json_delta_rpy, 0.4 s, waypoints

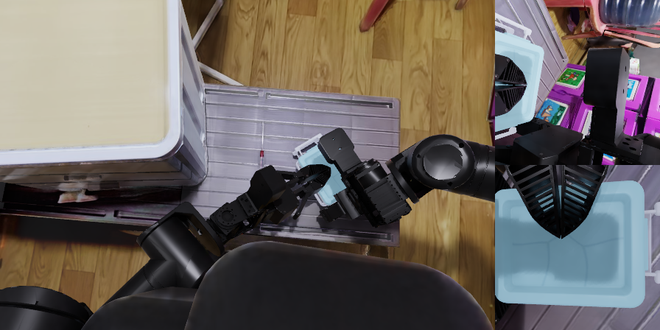R 231 -158 37, -1 -1 -100, 58 -81 0, 78. L 279 -98 101, 51 -79 -33, -80 -58 17, 0. Camera 146 43 832, 19 2 -98, 8 -100 0

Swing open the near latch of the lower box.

{"right": {"position": {"x": 1.4, "y": 0.5, "z": 0.3}, "rotation": {"roll": 0.0, "pitch": -0.3, "yaw": -0.9}, "grip": 0.60}, "left": {"position": {"x": -1.9, "y": 0.5, "z": -3.5}, "rotation": {"roll": 0.5, "pitch": 0.6, "yaw": -0.1}}}
